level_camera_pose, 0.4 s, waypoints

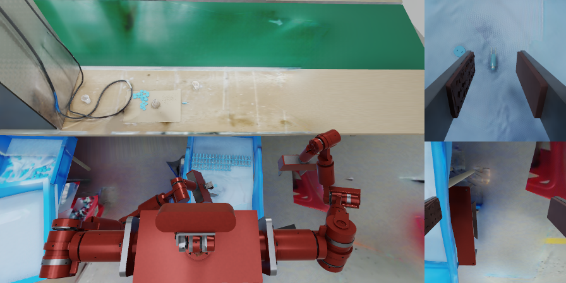R 382 1070 336, 1 100 -3, 100 -1 3, 94. L 24 1217 281, 50 86 7, 36 -13 -93, 36. Camera 1315, 2 91 42, 100 -2 0
R595767334501600497600499503094 L506804320550586507536487407036

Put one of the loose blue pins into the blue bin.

R595768334 L499791319550586507536487407035
